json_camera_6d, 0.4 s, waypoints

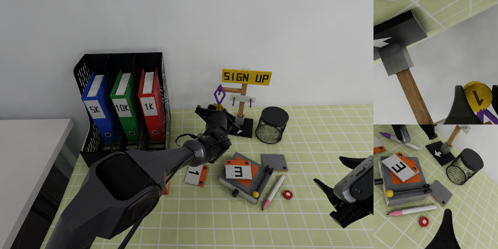R 290 96 414, -16 -22 96, 74 -67 -3, 61. L 105 -48 699, 17 -47 87, -89 -45 -6, 31. Camera 591, -5 -67 -74
{"right": {"position": [0.290, 0.096, 0.414], "rotation": [-0.649, -0.709, -0.274, 0.743, -0.668, -0.032], "gripper": 0.061}, "left": {"position": [0.105, -0.048, 0.699], "rotation": [-0.417, 0.762, 0.496, -0.893, -0.446, -0.065], "gripper": 0.031}}

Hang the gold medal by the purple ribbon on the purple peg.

{"right": {"position": [0.290, 0.095, 0.414], "rotation": [-0.653, -0.708, -0.269, 0.740, -0.673, -0.022], "gripper": 0.061}, "left": {"position": [0.107, -0.050, 0.703], "rotation": [-0.418, 0.762, 0.494, -0.892, -0.448, -0.062], "gripper": 0.020}}
